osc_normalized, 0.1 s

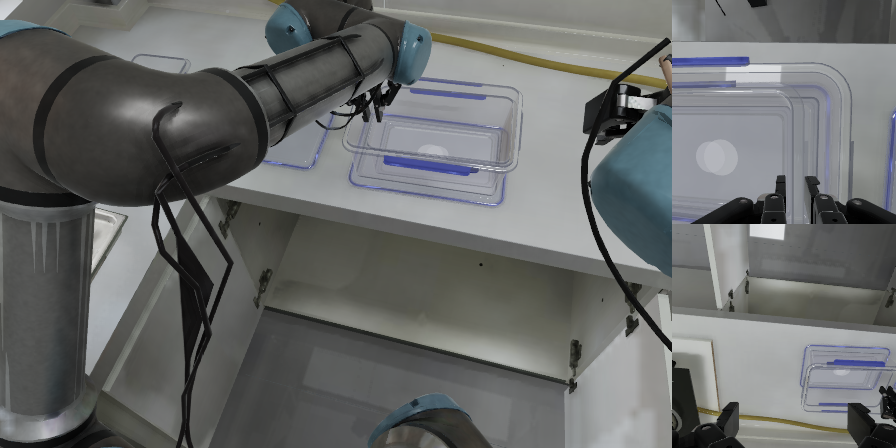R 374 -280 418, 50 -1 -87, 2 100 0, 87. L 703 33 99, -1 -15 -99, 6 99 -15, 19. Camera -14 -72 813, 54 15 -83, 17 -98 -7

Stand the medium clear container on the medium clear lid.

[0.000, 0.000, 0.000, 0.000, 0.000, 0.000, -1.00, 0.000, 0.000, 0.000, 0.000, 0.000, 0.000, 0.56]
